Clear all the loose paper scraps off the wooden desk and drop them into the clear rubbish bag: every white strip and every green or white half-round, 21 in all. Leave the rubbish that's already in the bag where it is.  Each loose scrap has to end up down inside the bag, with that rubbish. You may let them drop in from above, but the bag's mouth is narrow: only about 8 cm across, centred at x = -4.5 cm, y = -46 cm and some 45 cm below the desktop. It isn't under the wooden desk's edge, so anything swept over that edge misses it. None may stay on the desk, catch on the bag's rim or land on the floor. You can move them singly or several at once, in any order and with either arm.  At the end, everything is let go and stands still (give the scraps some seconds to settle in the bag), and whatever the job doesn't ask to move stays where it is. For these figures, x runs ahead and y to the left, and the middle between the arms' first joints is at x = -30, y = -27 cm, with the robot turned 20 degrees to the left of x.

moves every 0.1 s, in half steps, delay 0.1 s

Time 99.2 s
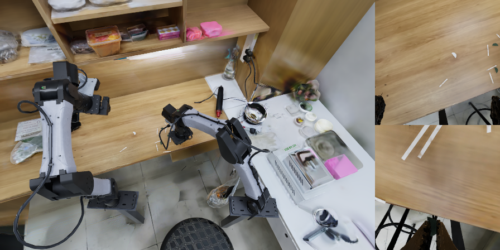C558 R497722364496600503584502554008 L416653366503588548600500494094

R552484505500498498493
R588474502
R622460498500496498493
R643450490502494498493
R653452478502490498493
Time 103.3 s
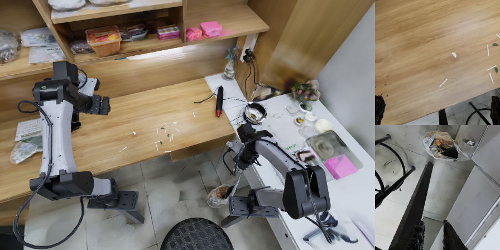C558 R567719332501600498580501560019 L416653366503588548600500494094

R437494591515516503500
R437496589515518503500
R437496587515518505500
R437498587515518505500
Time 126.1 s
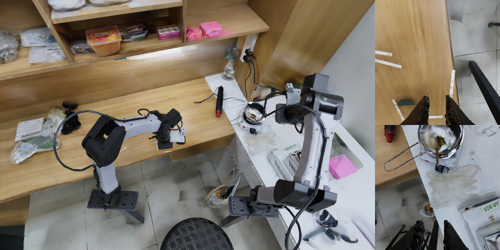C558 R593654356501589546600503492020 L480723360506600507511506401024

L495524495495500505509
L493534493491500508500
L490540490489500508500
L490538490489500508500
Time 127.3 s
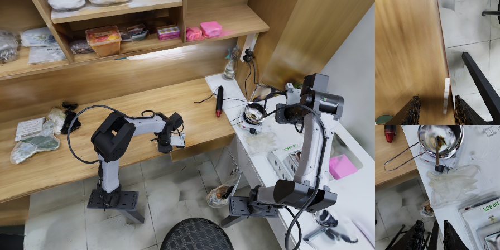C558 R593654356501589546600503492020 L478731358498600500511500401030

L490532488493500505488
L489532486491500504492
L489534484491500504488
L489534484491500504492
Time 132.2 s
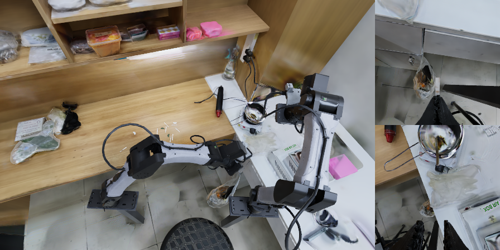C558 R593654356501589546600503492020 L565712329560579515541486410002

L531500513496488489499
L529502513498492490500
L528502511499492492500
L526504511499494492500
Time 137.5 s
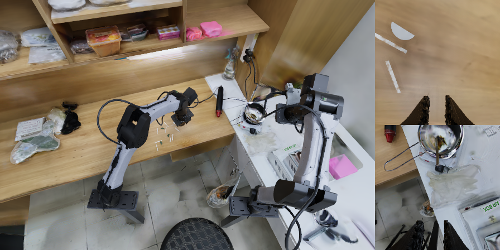C558 R593654356501589546600503492020 L498722395509599514579484560017

L462508468478476512500
L482506467481488510500
L490506469483494509500
L491504471485496509500
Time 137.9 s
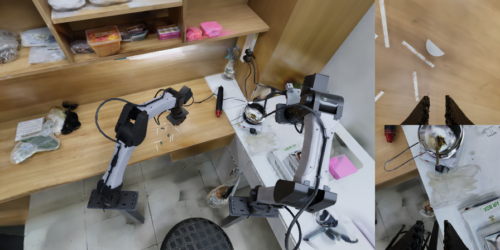C558 R593654356501589546600503492020 L495722394506599511573488567017

L491504471485498507500
L491506471485498507500
L491506473487498506500
L494504477489498506500
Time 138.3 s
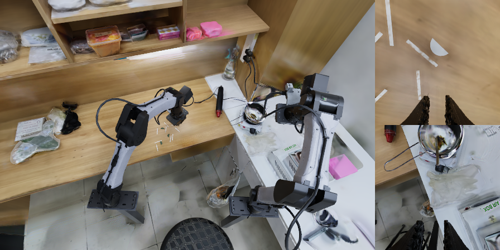C558 R593654356501589546600503492020 L494723394505600509572491568017

L494502481491500504500
L496500487494500501500
L499500492
L499500496
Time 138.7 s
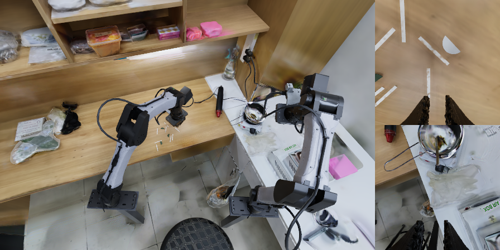C558 R593654356501589546600503492020 L493723392503600505572494569017

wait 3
L497520494497500505500
L494540491493500507500
L492550489489500508500
L492556487490500510500
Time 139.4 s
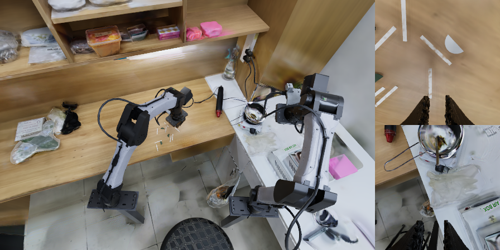C558 R593654356501589546600503492020 L493726391502600503572497569017

L492548489491500508500
L494536491493500505500
L495532493495500505500
L494534491493500505500
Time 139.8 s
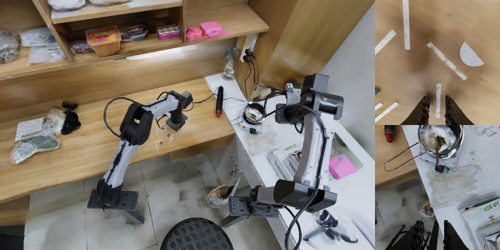C558 R593654356501589546600503492020 L492731390499600499572501569017

L492536491493500505500
L492542489491500508500
L492544489491500508493
L490544488491500508493
L489546486491500508493
L487546484490500510500
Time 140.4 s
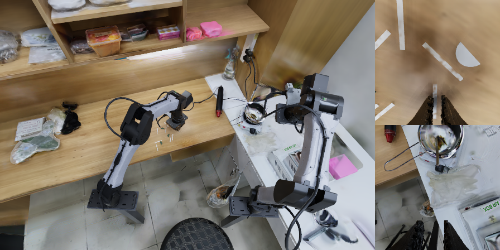C558 R593654356501589546600503492020 L493731390500600500572501569007

L485548482490500510494
L485548484490500510500
L490530490495500505500
L495510493498500502500
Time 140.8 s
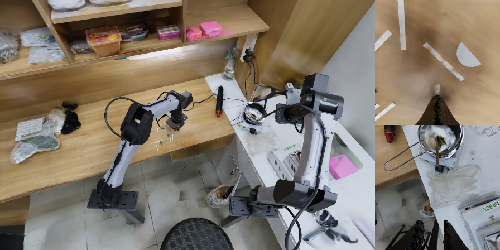C558 R593654356501589546600503492020 L492731390499600499572501569002

L498490498502500500500
L500468502508500497500
L503448506511500494500
L506426509515500491500
L506430511515500491500
L506440509513500492500
L503454506509500494500
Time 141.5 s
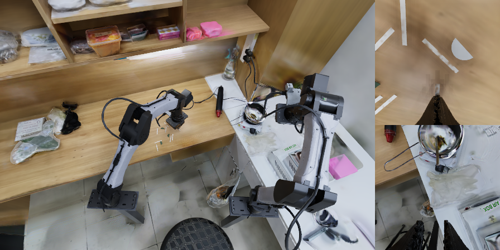C558 R593654356501589546600503492020 L493726391501600502572497569002

L503466504508500497500
L503466504508500497500
L501466504508500497500
L501466504508500497500
L501466504508500497500
L501468504508500497500
L500476502506500497500
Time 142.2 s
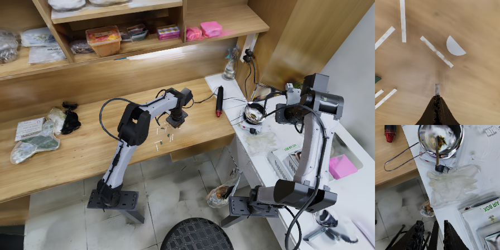C558 R593654356501589546600503492020 L493723391503600504572495569002

L500490500
hold
L500508500
L500506502
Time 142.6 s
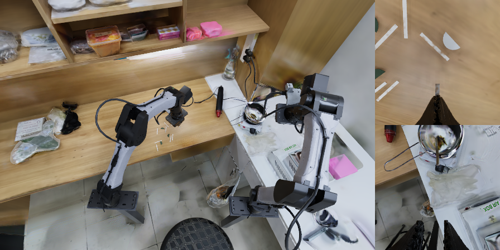C558 R593654356501589546600503492020 L493721391504600505572494569002

L500506502
L500506502
L500506502
L501504504
L500504502
L500504502
L500504502
L512504500502506500499
L545504492509522496500
L593504477517546491499
L646504455528574485500
L691498431537598479499
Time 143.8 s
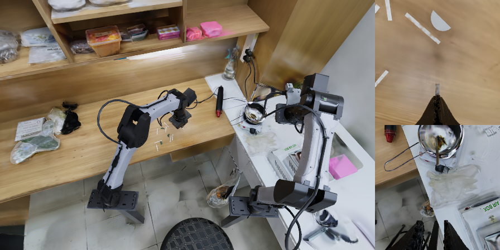C558 R593654356501589546600503492020 L504722386507599509582489556002

L717488405546614473499
L729470385553622466499
L726456367558624461499
L715440355561620456499
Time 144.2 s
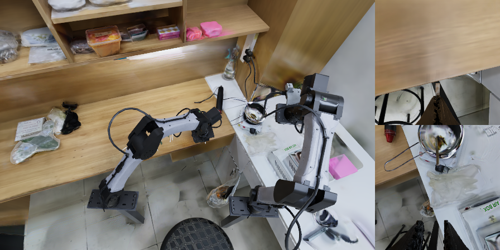C558 R593654356501589546600503492020 L537725363526595516597474497002

L694424351560610452499
L666414362556596451499
L632410390549578455499
L596414436538554461500
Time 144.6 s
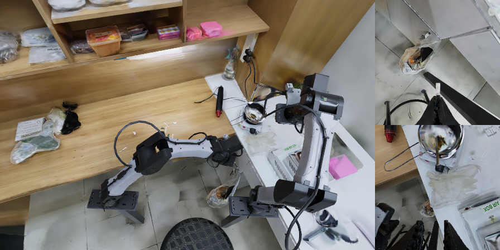C558 R593654356501589546600503492020 L562722333549586513575467442002

L560426485527530469499
L537436514518514476499
L526444522512508479499
L524446520511504482499
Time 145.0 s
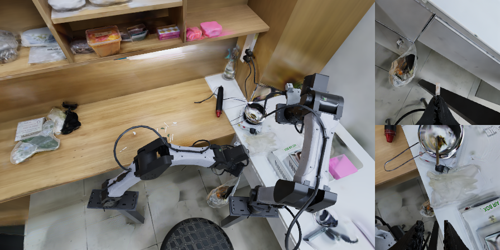C558 R593654356501589546600503492020 L566720329555582513566467432002

L524446520509504482499
L522448520509504482499
L519452517507502482499
L515464514506502487500
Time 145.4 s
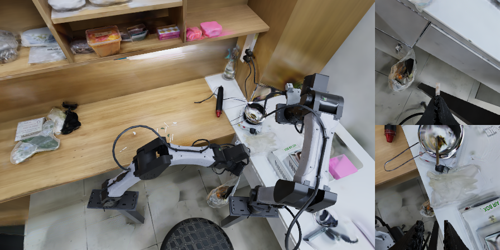C558 R593654356501589546600503492020 L568715330559579515563466430002

L509484506503500493499
hold
L498512498
L498512498
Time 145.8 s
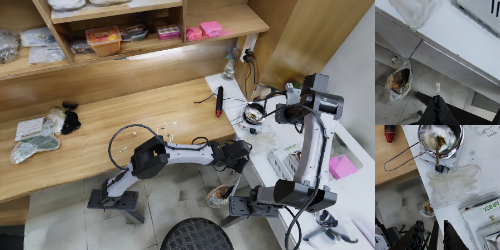C558 R593654356501589546600503492020 L570711332563576516561465429002

L498512498
L498512498
L498512498
L498510498
L497510496
L499510496
L498510498
L499510496498500502516
L499510496498500502516
L498510498498500502511
L498510498
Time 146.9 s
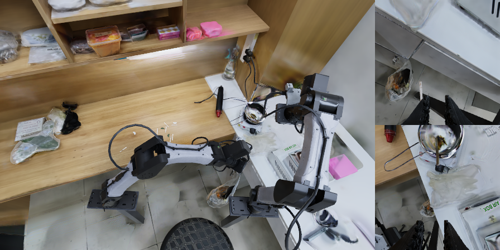C558 R593654356501589546600503492020 L570711332563576516561465429016

L498510498
L499508496
L498508498
L498508498
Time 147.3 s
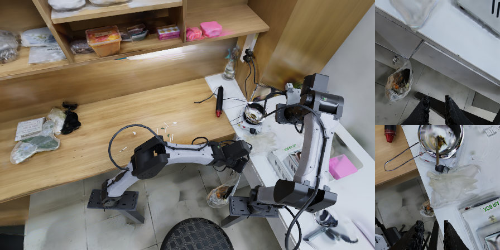C558 R593654356501589546600503492020 L570711332563576516561465429016

L498508498
L498508498
L498508500
L498508500
L500506498
hold
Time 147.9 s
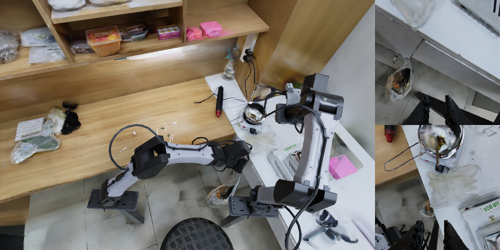C558 R593654356501589546600503492020 L569712332562577516562465430016

hold
hold
L486500515498496502500
L451506554494484509500
L391516605487468519500
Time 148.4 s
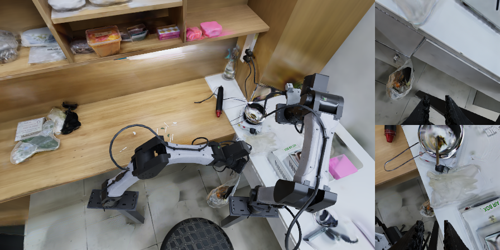C558 R593654356501589546600503492020 L568714332561578516563466430016

L319522655481448528500
L254506675476430533500
L323464620482448515500
L309452592482444513500
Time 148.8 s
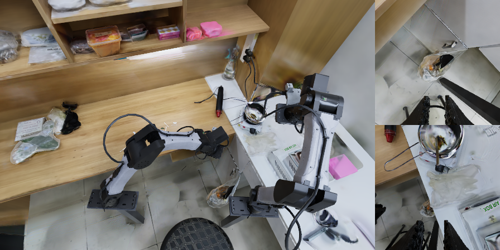C558 R593654356501589546600503492020 L534725360535591522588475459016

L280466563477440516500
L218490537467428528500
L287488525473442521500
L307486499475444517500
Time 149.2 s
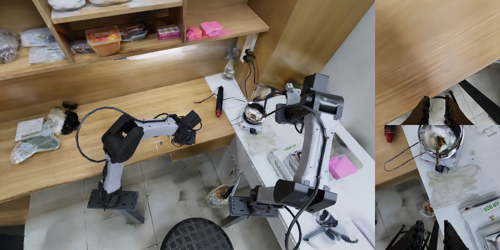C558 R593654356501589546600503492020 L496725370517597518599484495016

L331486468476452515500
L329488452474452515500
L367482463482460511500
L430478474491476504500
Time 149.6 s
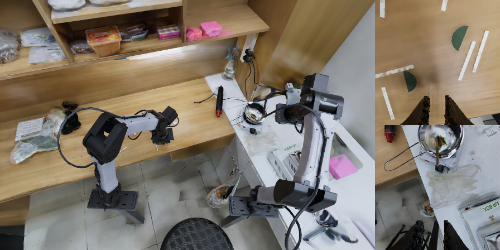C558 R593654356501589546600503492020 L472726367505599510598493521016

L475478476496492501500
L490478481
L493476483
L493476483
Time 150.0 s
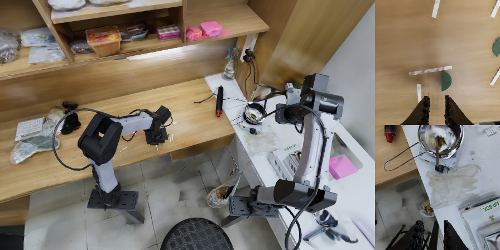C558 R593654356501589546600503492020 L470726366504600509597494523016

L493476483
L494480487
L496490491
L499500492
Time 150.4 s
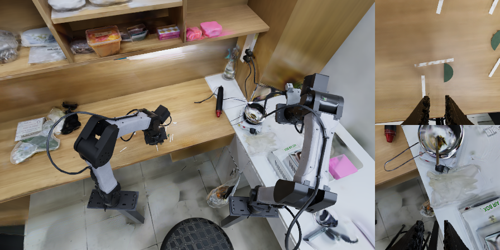C558 R593654356501589546600503492020 L469723365505599509597493524016

L499502494
hold
hold
hold
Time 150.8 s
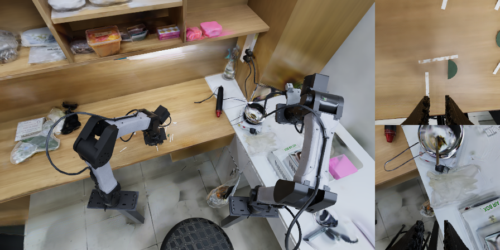C558 R593654356501589546600503492020 L468724364504600508597494524016

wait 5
L497520496494500503500
L494540491487500508500
L492550487486500511500
L489560484482500511500
L489552486484500511500
L492544487487500508500
L492538489489500508500
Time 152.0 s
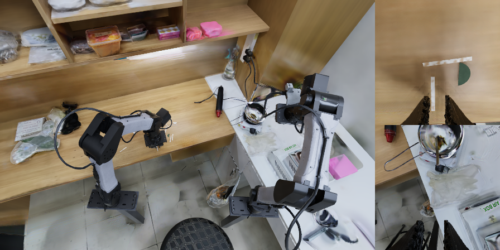C558 R593654356501589546600503492020 L467729362500600502597500524016

L492536489489500508500
L492536489489500508500
L492536489489500508500
L492534489489500506494
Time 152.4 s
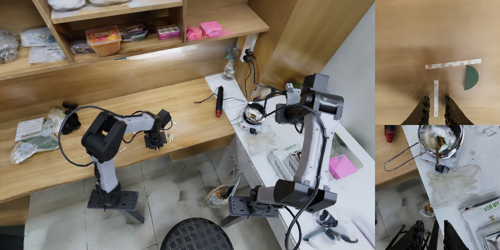C558 R593654356501589546600503492020 L467731361499600500597501524016

L492536489489500506494
L492536487489500508493
L490536488489500508500
L490536488489500508493
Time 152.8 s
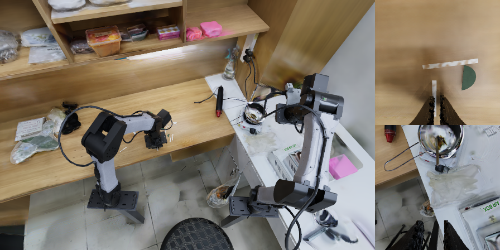C558 R593654356501589546600503492020 L467731362499600500597501524005

L490538488489500508500
L492526491493500505500
L497514496496500503500
L503492504504500497500
L506472511509500492499
L511450516516500489499
L515430524522500486499
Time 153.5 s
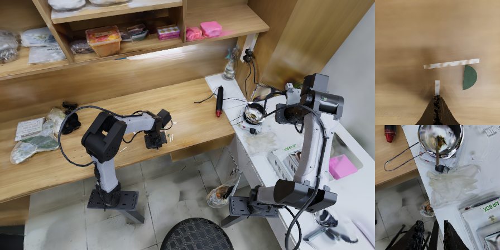C558 R593654356501589546600503492020 L467730362500600501597500524002

L512442520518500489499
L506466513511500492499
L503486506
L503490506
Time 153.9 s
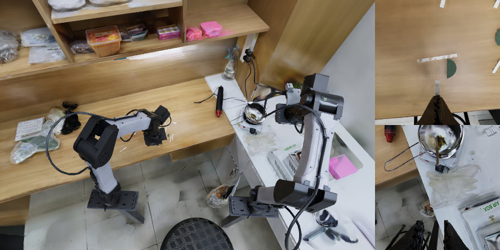C558 R593654356501589546600503492020 L468724364504600508597494524002

L501490506
L501490506
L501490506
L501492506
L503492506
L503492504
L503494504
L501498504
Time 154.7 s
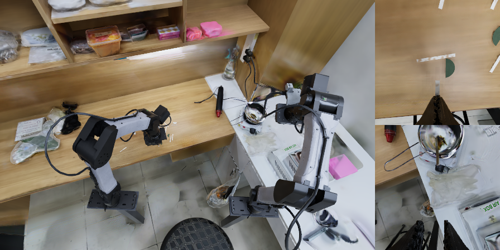C558 R593654356501589546600503492020 L469723364505599509597493524002

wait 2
L509498504502502500499
L528496509504512499499
L559492520506526499499
L597486529511544496499
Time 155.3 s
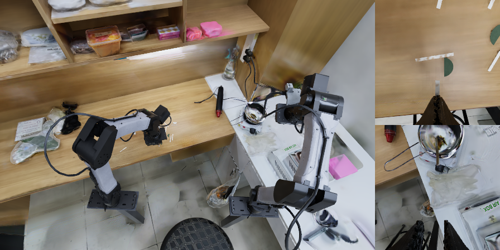C558 R593654356501589546600503492020 L471721364506599511597492521002

L632488531513560496499
L654500519512572500499
L674504507514580499499
L692506491518588499499
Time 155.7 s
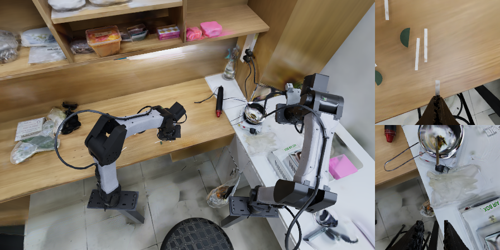C558 R593654356501589546600503492020 L496717369515597517598487487002

L702508471520594498499
L706514450522596500499
L702520428524596500499
L690528406524594500500
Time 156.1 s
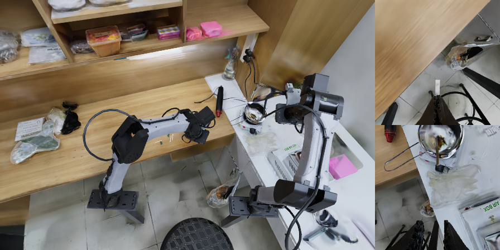C558 R593654356501589546600503492020 L531714361529594518579487441002

L672532395526590499499
L653534393526584499499
L630536397524574500499
L603538408520562500500
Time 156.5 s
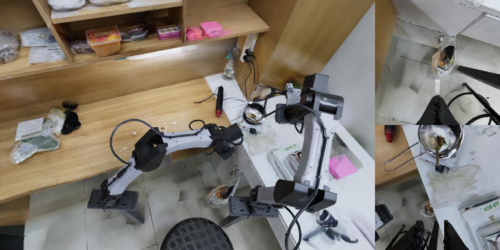C558 R593654356501589546600503492020 L559714342541590515545494411002

L576540427516548501499
L547540455513534502500
L523540482509520504500
L513536502505510505500
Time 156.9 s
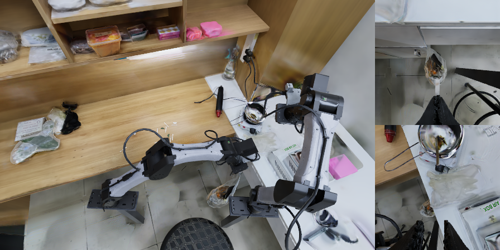C558 R593654356501589546600503492020 L568715330545589511525500403002

L510536508503504504500
L510536508
L507538507
L507538507
